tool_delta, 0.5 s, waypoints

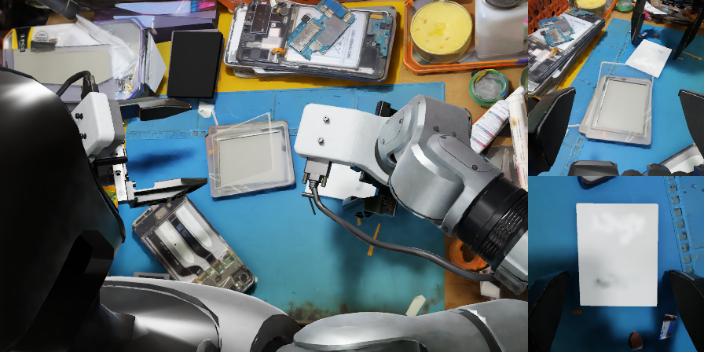R -87 716 227, -45 88 13, 29 1 96, 69. L -248 643 246, 89 40 20, 22 -1 -98, 77. Camera 729, -24 92 30, 97 26 0

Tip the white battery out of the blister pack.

R500500500501500501497 L499500500500500500501
